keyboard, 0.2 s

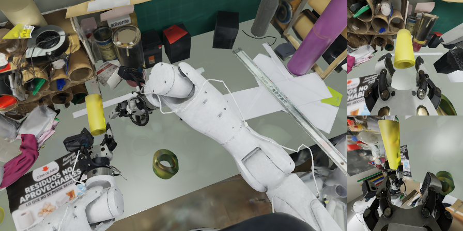R -156 719 330, -64 77 -3, 74 63 23, 87. L -243 758 304, -21 16 96, 96 -17 24, 58. Camera 990, 0 91 42, 100 0 0

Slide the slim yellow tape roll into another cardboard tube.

R> d27 f7 w6 i2 l3 x5 L> a11 f4 w24 k2 q3 j3 x41
